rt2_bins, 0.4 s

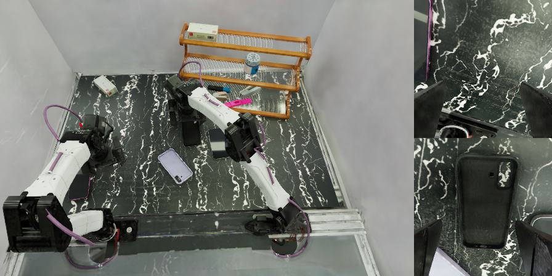R 412 21 52, 33 3 -95, 10 -99 1, 90. L 211 315 79, 27 17 -95, 39 -92 -6, 90. Camera -174 -20 898, 52 -3 -86, -4 -100 1

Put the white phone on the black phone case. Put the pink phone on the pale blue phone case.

0 105 97 129 127 131 130 0 125 163 128 127 129 114 0
